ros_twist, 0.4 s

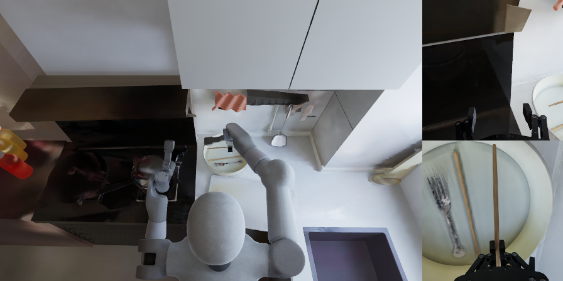R 644 -59 125, 32 3 -95, 95 8 32, 5. L 565 220 246, 95 -14 -28, -14 -99 -1, 71. Camera -120 1 1307, 56 3 -82, 3 -100 -2

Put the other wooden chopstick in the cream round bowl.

right_twist: {linear: {x: -0.002, y: -0.006, z: -0.150}, angular: {x: 0.01, y: 0.01, z: -0.01}}
right_gripper: {position: 0.021}
left_twist: {linear: {x: 0.000, y: 0.000, z: 0.000}, angular: {x: 0.00, y: 0.00, z: 0.00}}
left_gripper: {position: 0.071}
